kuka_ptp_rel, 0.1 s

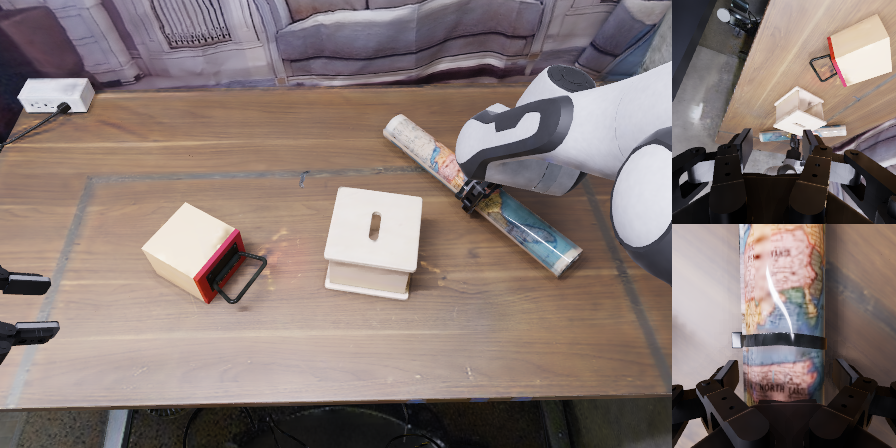R joints -13 40 8 -105 5 152 -95, 670 -303 25, 13 11 -99, 62 -79 0, 85. L joints 31 -46 9 -157 -38 99 -113, 300 295 354, 30 -64 -71, 91 42 0, 45. Camera 88 8 792, 57 -2 -82, -3 -100 0

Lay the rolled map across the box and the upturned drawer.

R: PTP_REL {A1 0.01, A2 -0.08, A3 -0.01, A4 -0.11, A5 0.00, A6 0.03, A7 0.07}
R: GRIP(81.0)
L: GRIP(45.0)
